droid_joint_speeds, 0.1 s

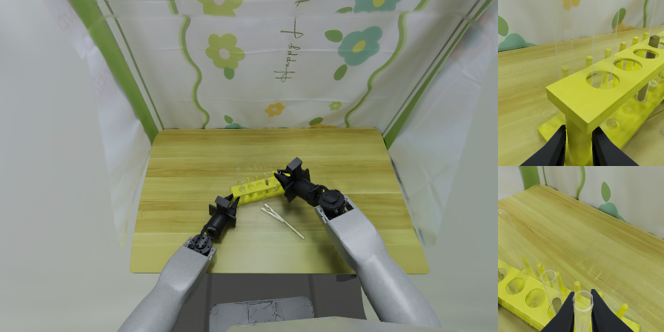R joints 9 -16 17 97 -5 -15 21, 536 -71 142, 72 57 -39, 62 -78 -1, 13. L joints -7 24 -31 -81 17 -15 5, 503 79 50, 83 -53 -20, -54 -84 0, 21. Torso joints -160. Base. Head -5 60. Camera 163 54 866, 49 -4 -87, -8 -100 0

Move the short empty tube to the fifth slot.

[-0.04, 0.00, 0.04, -0.08, 0.02, -0.04, 0.00, 1.00, 0.00, 0.00, 0.00, 0.00, 0.00, 0.00, 0.00, 0.85, 0.000, 0.000, 0.000, 0.00, 0.00, 0.00]
